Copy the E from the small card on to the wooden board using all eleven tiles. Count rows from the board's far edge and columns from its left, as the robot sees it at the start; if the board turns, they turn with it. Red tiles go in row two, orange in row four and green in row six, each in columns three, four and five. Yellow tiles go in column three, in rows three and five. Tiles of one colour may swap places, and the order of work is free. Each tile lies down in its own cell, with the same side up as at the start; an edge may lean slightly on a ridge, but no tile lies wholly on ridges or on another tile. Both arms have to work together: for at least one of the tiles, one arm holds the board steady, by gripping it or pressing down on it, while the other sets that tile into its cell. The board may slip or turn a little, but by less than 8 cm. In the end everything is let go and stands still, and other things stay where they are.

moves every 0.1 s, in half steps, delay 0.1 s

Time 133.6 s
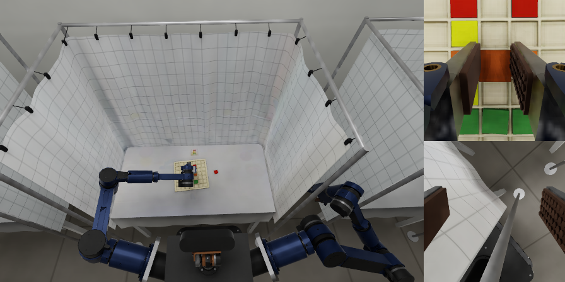C557 R619761344498596528577519439063 L464826405495592538599500513022

hold
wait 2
L500506503
L501520504499500498490
L500524503
L497512503
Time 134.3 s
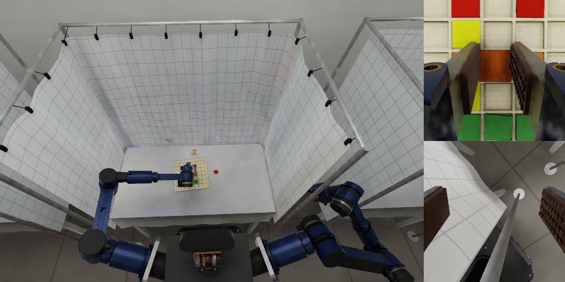C557 R619761344498596528577519439063 L463828405495593538599500514022

hold
hold
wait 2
L503504500
L504508499
L504508499
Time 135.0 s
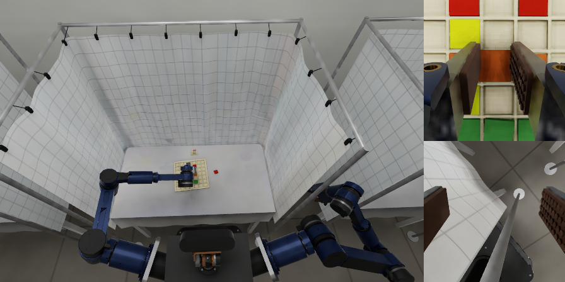C557 R619761344498596528577519439063 L463830406495593537599500514022

L503506500
hold
L502502499
L502502499500500500514
L500502500500500500512
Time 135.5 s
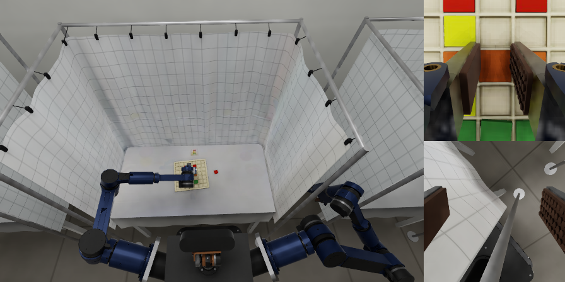C557 R619761344498596528577519439063 L464831405495593537599500514023

L500500500500500500509
hold
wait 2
L500496500
L500490500
L500484500
